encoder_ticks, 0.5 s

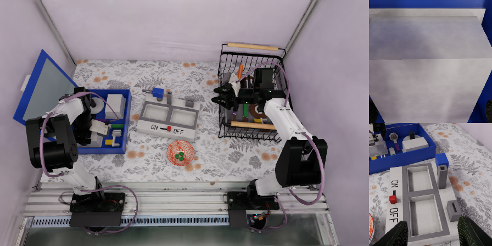R joints 3 85 66 -30 -57 -44, 352 -151 248, 33 85 -42, 93 -36 0, 39. L joints 10 98 60 -51 -15 100, 278 397 59, -2 26 -97, -100 -1 1, 87. Camera -165 8 937, 50 -4 -87, -2 -100 4
2081,3018,2801,1709,1401,1546,39,2164,3158,2735,1467,1880,3187,87

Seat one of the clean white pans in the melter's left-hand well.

2081,3018,2801,1709,1401,1546,40,2169,3179,2712,1521,1877,3199,88
